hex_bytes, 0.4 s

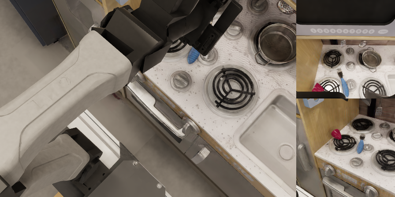R 93 597 303, 56 60 58, 72 0 -70, 74. Camera 824, 0 97 25, 100 0 0

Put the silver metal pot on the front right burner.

60D7A19417D982582B155
